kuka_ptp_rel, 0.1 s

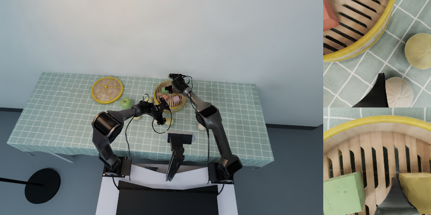R joints 32 144 -124 -15 59 38, 500 -26 44, 37 0 -93, 1 -100 1, 46. L joints -36 98 -53 -18 27 39, 289 58 71, 23 -34 -91, -86 -52 -2, 66. Camera -168 43 1024, 48 2 -88, 6 -100 1

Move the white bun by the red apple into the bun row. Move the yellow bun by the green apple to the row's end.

R: PTP_REL {A1 0.13, A2 -1.67, A3 1.44, A4 0.00, A5 0.23, A6 0.06}
R: GRIP(46.7)
L: PTP_REL {A1 1.64, A2 -0.69, A3 0.39, A4 -0.36, A5 1.11, A6 1.54}
L: GRIP(75.1)
